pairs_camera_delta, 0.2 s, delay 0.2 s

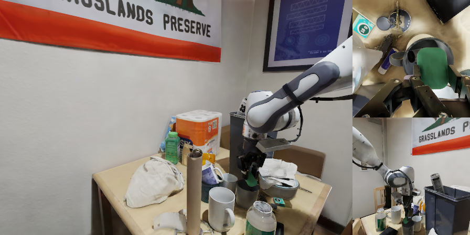R 303 240 706, -3 98 20, -92 5 -38, 43. Camera 511, 1 -98 -21

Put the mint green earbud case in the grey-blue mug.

position x=-3 y=+33 z=+13 rotation rx=+0.6 ry=+5.2 rz=-0.2 grip=-40
